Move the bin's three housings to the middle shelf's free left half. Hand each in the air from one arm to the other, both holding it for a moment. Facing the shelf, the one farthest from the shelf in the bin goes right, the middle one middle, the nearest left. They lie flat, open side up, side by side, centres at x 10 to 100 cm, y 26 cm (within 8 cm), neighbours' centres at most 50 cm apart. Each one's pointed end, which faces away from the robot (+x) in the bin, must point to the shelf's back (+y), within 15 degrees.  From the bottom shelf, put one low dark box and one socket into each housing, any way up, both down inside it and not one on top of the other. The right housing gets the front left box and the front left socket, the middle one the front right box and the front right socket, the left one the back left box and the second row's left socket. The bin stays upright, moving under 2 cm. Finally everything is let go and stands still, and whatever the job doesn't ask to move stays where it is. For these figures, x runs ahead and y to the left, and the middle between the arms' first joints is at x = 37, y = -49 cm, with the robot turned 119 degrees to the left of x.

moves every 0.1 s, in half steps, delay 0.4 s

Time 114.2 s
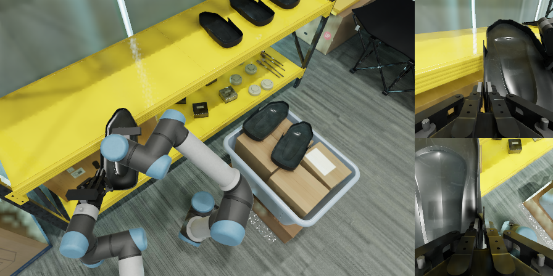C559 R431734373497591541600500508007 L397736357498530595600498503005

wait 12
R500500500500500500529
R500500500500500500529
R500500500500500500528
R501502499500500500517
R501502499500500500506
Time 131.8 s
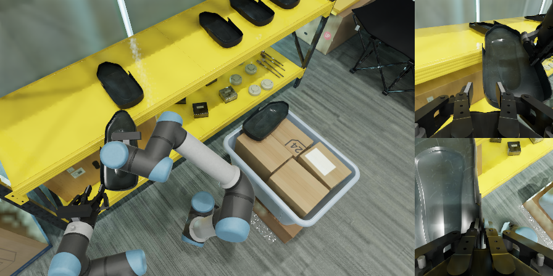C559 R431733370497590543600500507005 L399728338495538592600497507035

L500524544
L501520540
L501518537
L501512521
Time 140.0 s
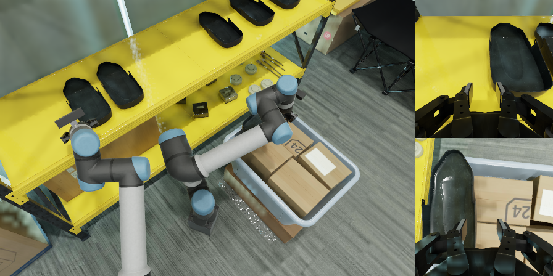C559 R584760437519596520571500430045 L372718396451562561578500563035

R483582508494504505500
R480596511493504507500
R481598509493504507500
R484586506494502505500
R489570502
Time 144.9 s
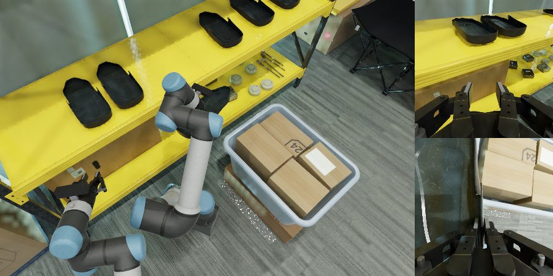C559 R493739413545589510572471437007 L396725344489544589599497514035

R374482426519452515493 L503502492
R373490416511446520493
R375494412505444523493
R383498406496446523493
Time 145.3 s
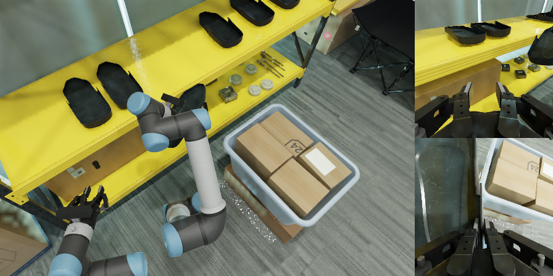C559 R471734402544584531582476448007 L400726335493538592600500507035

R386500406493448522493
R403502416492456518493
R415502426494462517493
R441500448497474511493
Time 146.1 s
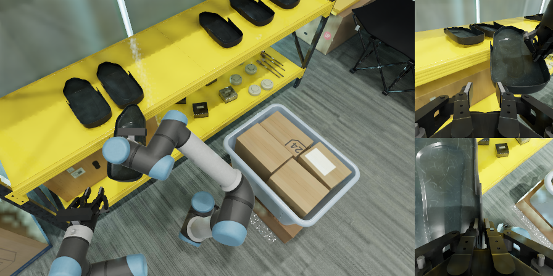C559 R435733373502590544600497501007 L400726335493537593600500507035

hold
hold
hold
hold
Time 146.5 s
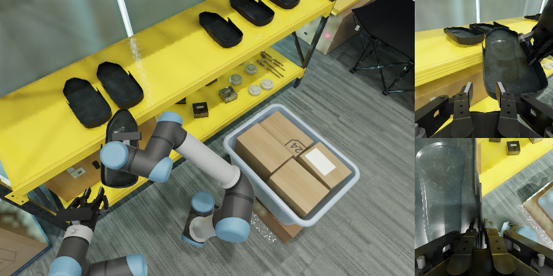C559 R431733370497590543600500507007 L400726335493538592600500507035

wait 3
L498506518497500497500
L493514537493500493500
L492520559492502488500
L490520566492502488500
L493518563496502493500
L494514552499500496500
L497512544
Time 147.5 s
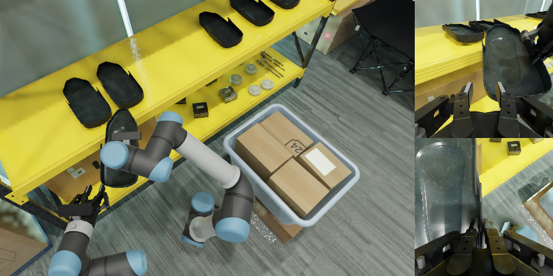C559 R431733370497590543600500507007 L399728340495541591600497507035

L500514544
L501514540
L500514535
L499508520
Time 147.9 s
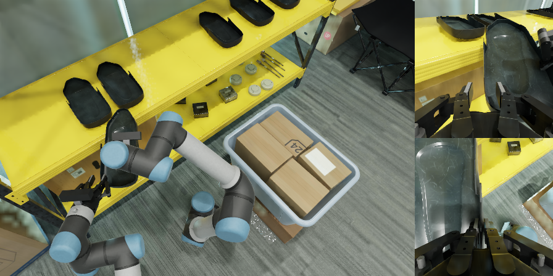C559 R431733370497590543600500507007 L398732351497543590600493506035

L501502510
L503498500500500500465
L503498500500500500465
L501496499500500500467
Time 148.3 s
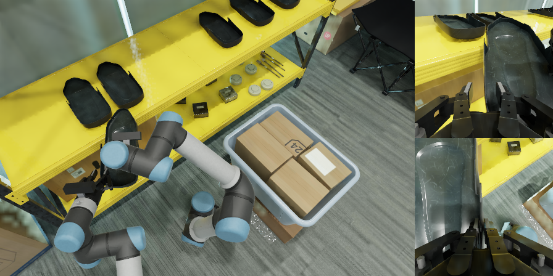C559 R431733370497590543600500507007 L397735357497543590600493506035

L503496500500500500483
L500496500
L500496500500500500495
L501494499501502499495
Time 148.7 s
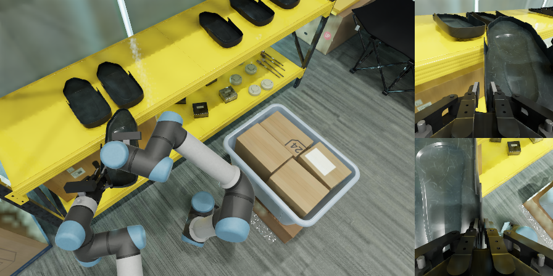C559 R431733370497590543600500507007 L398735357497543590600493506005

L501496499
L501496499
hold
hold
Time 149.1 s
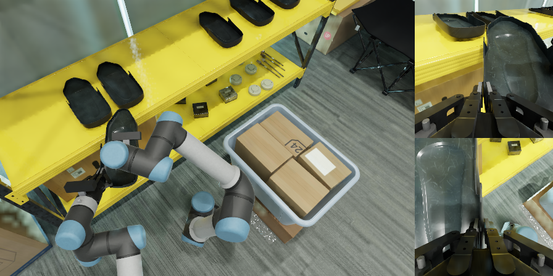C559 R431733370497590543600500507007 L398735357498544590600493506005

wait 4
R500500500500500500528
R500500500500500500528
R500500500500500500528
R500502500500500500517
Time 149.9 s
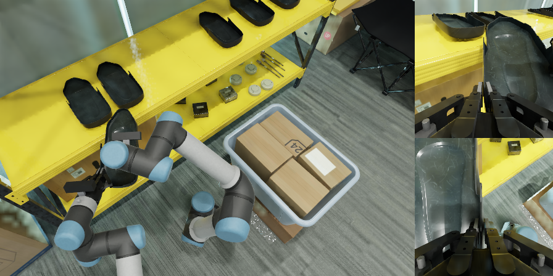C559 R431733370497590543600500507007 L398735357498543590600492506005

R500502500500500500506
hold
hold
hold
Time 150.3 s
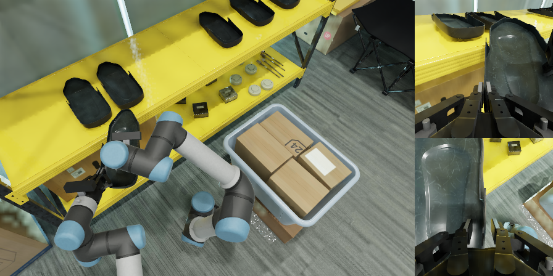C559 R431733370497590543600500507032 L398735357498543590600492506004

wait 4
R500478489
R502456479
R526436487506500495500
R549432503512500489500
R585454544519506477500
R606478573521510470500
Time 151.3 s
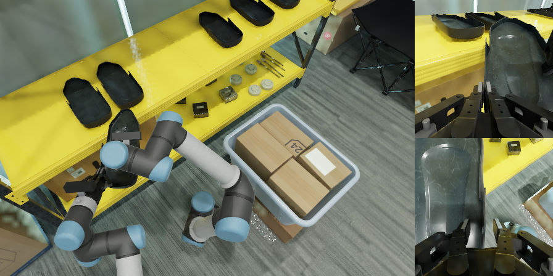C559 R431730368497590543600500507035 L398735357498543590600492505004

R616508599519520458500 L499478501500494503496
R615518604513526455500 L497456503500490506496
R602542604503538462500 L487416507498482510496
R595556606495544472500 L477396510497476511496
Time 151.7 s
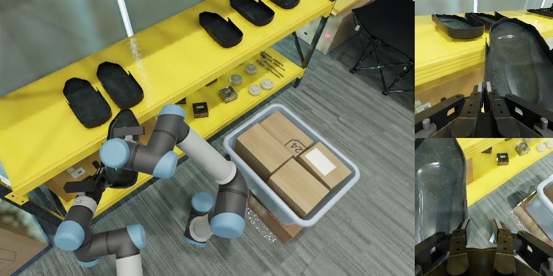C559 R444721374509585552599488503035 L398735357498543590600492505004

R581574605488544490500 L435414527493470507496
R571584606484540501500 L399450541491468502496
R561594601487532515528 L366488553490468498496
R557598600489526521528 L362498554490470498496
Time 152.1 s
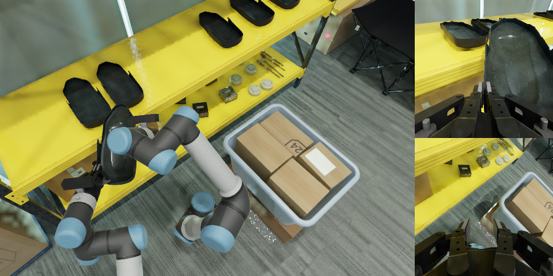C559 R463728393539578550592465482035 L395722358487543589599498515004

R556602598496518528526 L359508554490470495496
R556602598499512531515 L361508553490470495496
R557602597506506533500 L361508553490470495496
R558598599510502534500 L358508553490472495496
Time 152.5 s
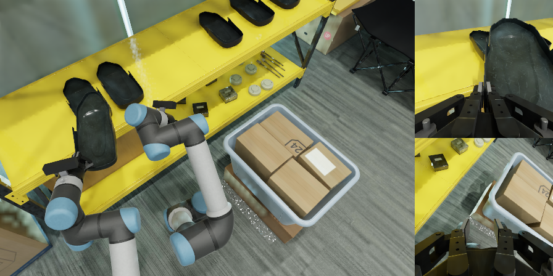C559 R475744412544583534588468465048 L375715365470547583594499534004

R564596599517496530500 L372526559489474494496
R568592600520490528500 L386542565488474492496
R574590598526484517500 L420558563485480492496
R578588596529482511500 L438560557488486492496
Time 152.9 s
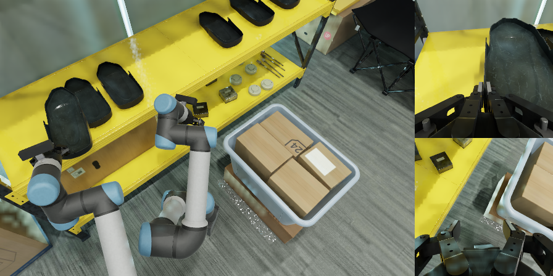C559 R486762430528590533591487460063 L350714374457552574586499551004

R583584592531480498500 L464558541492492494496
R586582590530478491500 L473552533496496496496
R576570577526478487500 L484546521
R565562565523480487500 L485546519
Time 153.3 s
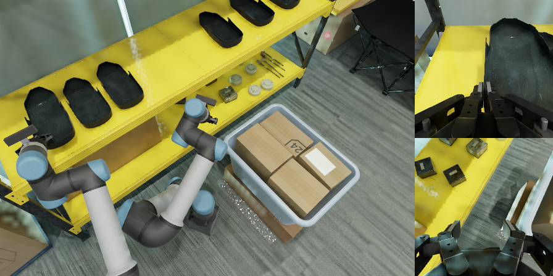C559 R499779448513587548594505467063 L334722384450559563579500562004

R548542546515486489500 L491534514
R537534534512490492500 L495522510
R518518516504494496500 L498514504496500498531
R507510507 L498514504497500500531
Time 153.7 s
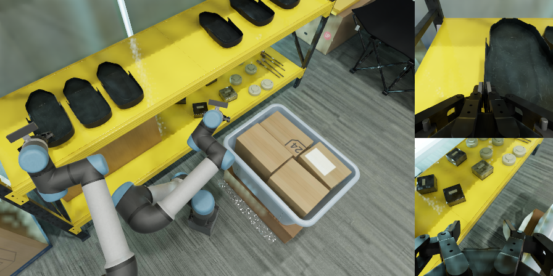C559 R513791462511576564598503480063 L330729389450561562578499563004

L498512504497500500531
L498510504499500499517
L501504501499500499505
hold
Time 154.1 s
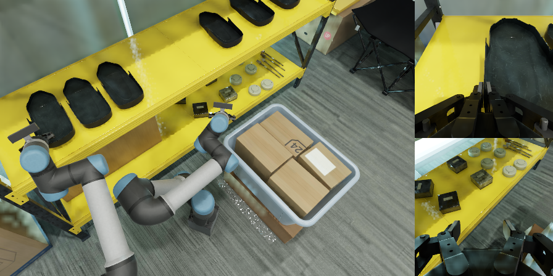C559 R517795466511572569599500485063 L329730389450561562578500563017

hold
hold
hold
hold
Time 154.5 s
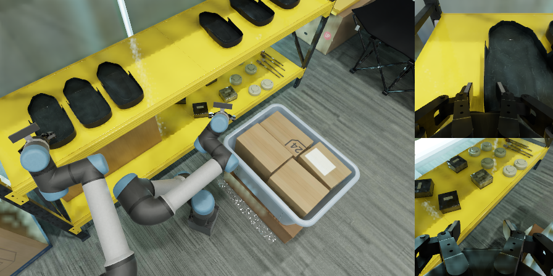C559 R517796466511572568599500485063 L329731390450562561578500563035

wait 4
L510486488
L521474475
L537456455
L545450442
L555456424494500497500
L560470415492498494500
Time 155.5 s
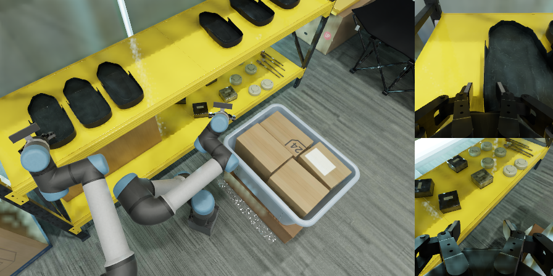C559 R517796466510572568599500485063 L331730388451562561578500563035

L568490396488498490500
L572502387486500488500
L575510378482500487500
L575510381482500487500
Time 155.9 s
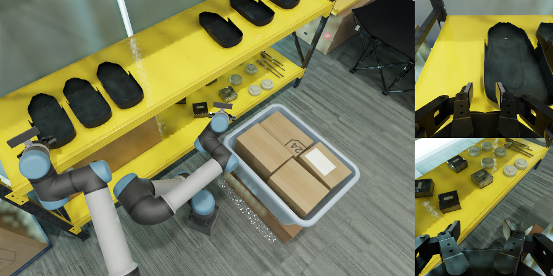C559 R517796466510572568599500485063 L340722376452564559578500563035

L575510381482500487500
L575510381484500485500
L574510385484500485500
L569510389484500485500
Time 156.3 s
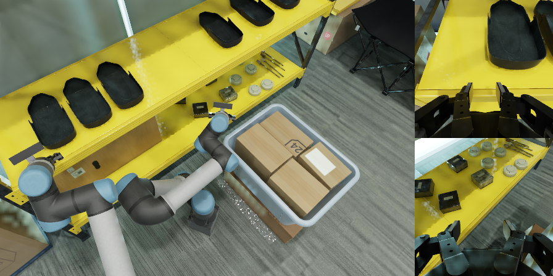C559 R517796466510572568599500485063 L353723355457573552577500563035

L559510407486500488500
L551508420489500491500
L536504445492500494500
L527504459493500495500
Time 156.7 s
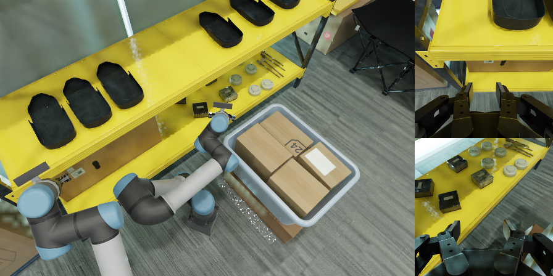C559 R517796466510572568599500485063 L367724334464582544577500563035

L512502481
L507500490
hold
hold
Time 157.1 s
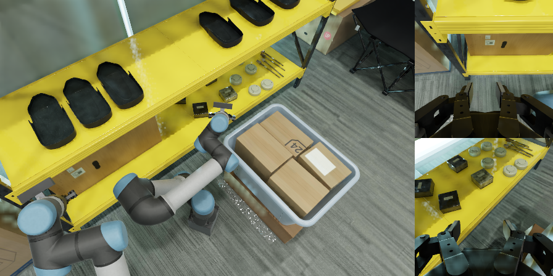C559 R517796466510572568599500485063 L374725323468586539578500563035

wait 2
R487514512495508521500
R471528524490516542500
R450544541480530567500
R441552549476536580500
R438554557468544587500
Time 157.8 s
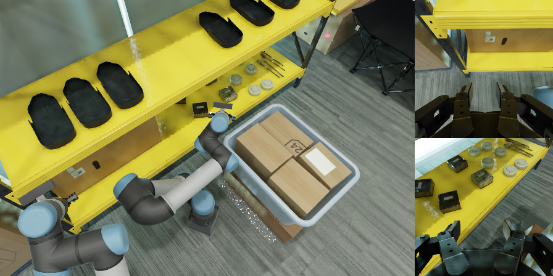C559 R517796467510573568599501485063 L375725321468587538577500563035

R440550559464546585500
R442546564459550579500
R445546567455552575500
R450546573451554570500
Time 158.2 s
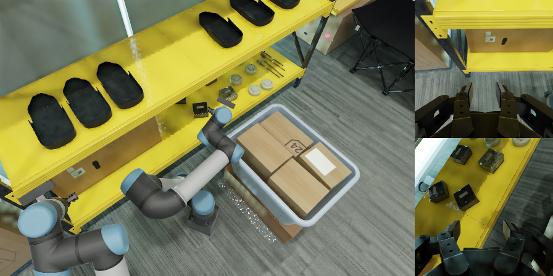C559 R507805475486581557582542461063 L375725321468587538577500563035

R452546575446556566500
R456548582443560559500
R458550585438560554500
R461556590435564544500
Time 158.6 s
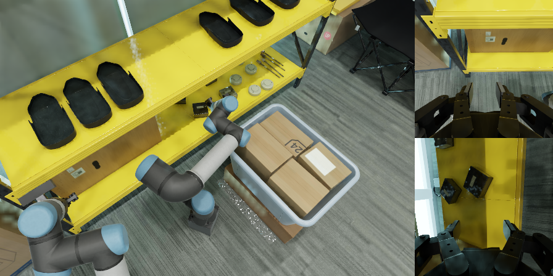C559 R497813487462582543539556427063 L375725321468587538577500563035

R464560593432564538500
R467568596428568523500
R471570598429568511500
R474574598431570493500
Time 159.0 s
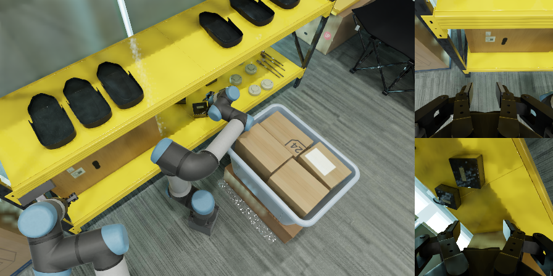C559 R490822502447579529490528405063 L375725321468587538577500563035

R479574595434570482500
R487574591442572467500
R489572589449574457500
R497566582461574449500
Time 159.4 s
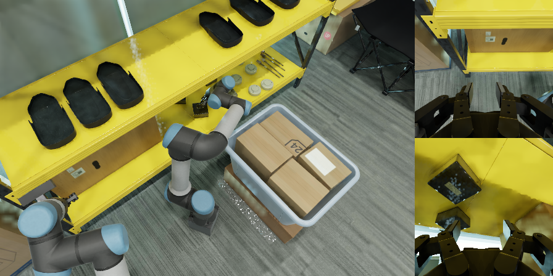C559 R485833518448584517453489412063 L375725321468587538577500563035

R501558575470572446500
R505544555481558455500
R504532543487544463500
R503518521494522481500
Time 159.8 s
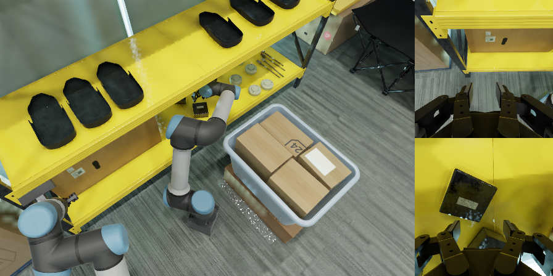C559 R482847536476597502413480455063 L375725321468587538577500563035

R501508510498510491500
hold
hold
hold
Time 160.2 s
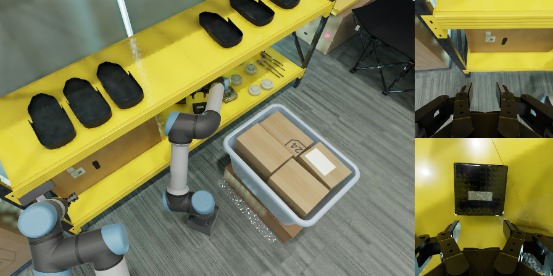C559 R482854545500600496401500485063 L375725321468587538577500563035

hold
R501520513513500502500
R500538524525502504500
R500556527530502503500
R500558524524502502500
R501560513513500502500
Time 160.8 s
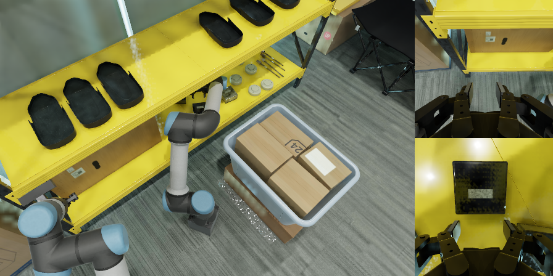C559 R482855546500600498401500485063 L375725321468587538577500563035

R501564504
R502548487
R505532479
R514514460497518500500
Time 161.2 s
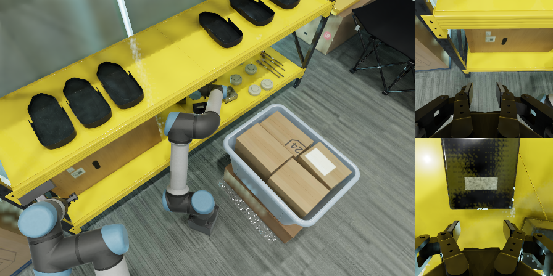C559 R482864550499599512401500486063 L375725321468587538577500563035

R525504447494534500500
R523496427492536500500
R515492416489526500500
R499492408489502500500
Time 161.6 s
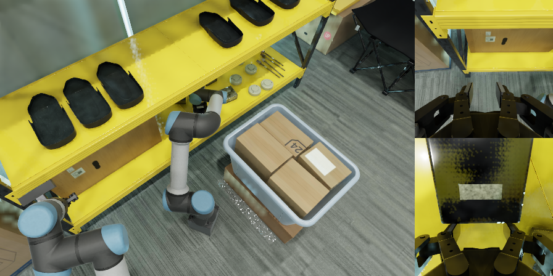C559 R483873547498599513401500488063 L375725321468587538577500563035

R491492410489486500500
R482494419492462500500
R479494424492450500500
R482494427490440498500
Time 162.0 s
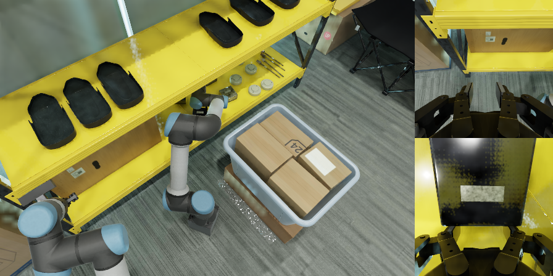C559 R485873535500600507400500504063 L375725321468587538577500563035

R484494427492440497500
R493494430493442495500
R497494432494442497500
R504494445494452497500
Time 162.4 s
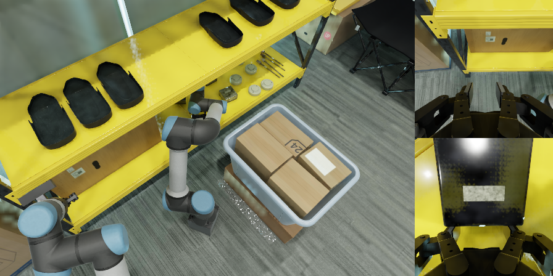C559 R482872519500600500403500477063 L375725321468587538577500563035

R506494454496462498500
R509494462499470499500
R509494462500470500500
R510496466501470499500
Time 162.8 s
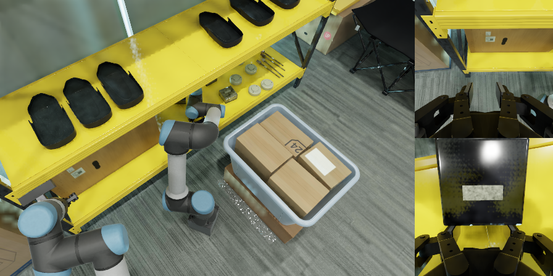C559 R481872507502600496417500444063 L375725321468587538577500563035

R511496468501472499500
R509496481501484499500
R505494490501494501500
R503496500
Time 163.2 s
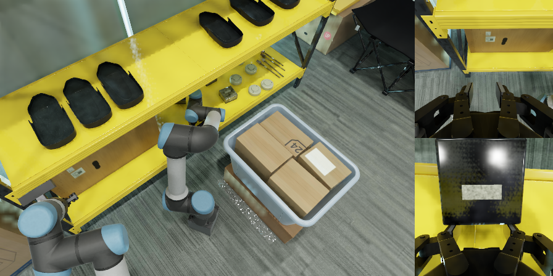C559 R482872500503600496429499429063 L375725321468587538577500563035

R503496500
R503496500
hold
hold
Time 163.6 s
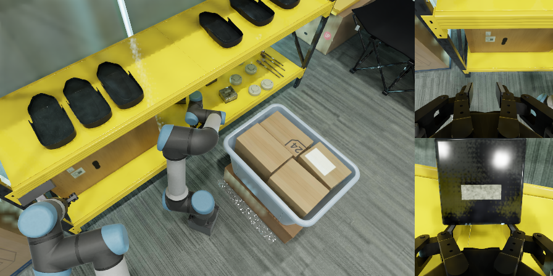C559 R483872498504600496435499424063 L375725321468587538577500563035

hold
hold
R496478501
R493458504
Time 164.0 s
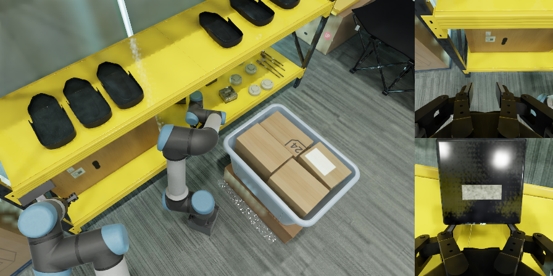C559 R483871498504600497434500424063 L375725321468587538577500563035

R490436493510494493500
R491428478522486485500
R495446456539478472500
R502470443548476464500
R508494441553478460500
R513496447548482461500
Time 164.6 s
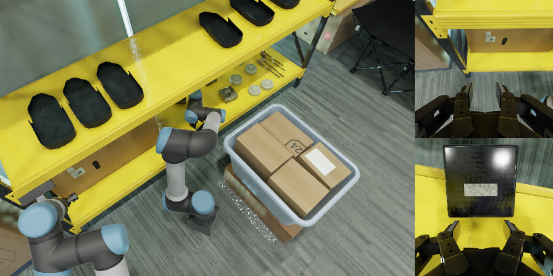C559 R483864497506600500436503423063 L375725321468587538577500563035

R516502455545486464522
R519504458544490468522
R518508464541492470520
R518510464538494473508
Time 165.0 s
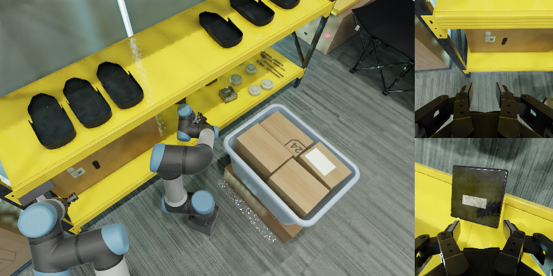C559 R484859486527590534454543423063 L375725321468587538577500563035

R517514465533496477500
R517516465533498480500
R515520469530498483500
R514522471530498486500
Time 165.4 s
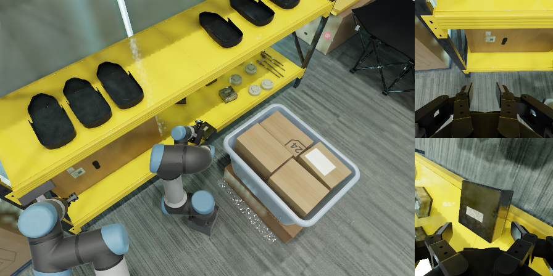C559 R487859479541571558469570436085 L375725321468587538577500563035

R510524472530498488500
R510526472532498490500
R508526473530498491500
R507526475530498494500
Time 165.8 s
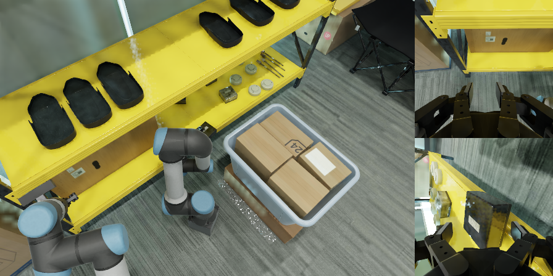C559 R490861474547554570477584450085 L375725321468587538577500563035

R502518485517498498500
R502512493507500499500
hold
hold
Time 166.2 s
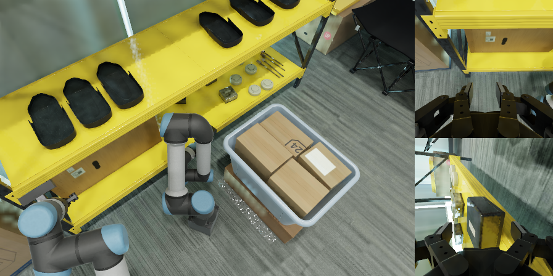C559 R492864469549534581484594471085 L375725321468587538577500563035

hold
hold
R509508519
R520514536
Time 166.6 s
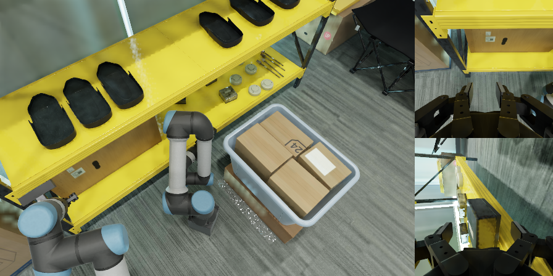C559 R492866468549531582484595474085 L375725321468587538577500563035

R531520551
R533522554
R529520549
R524518541
R512508522499500501483
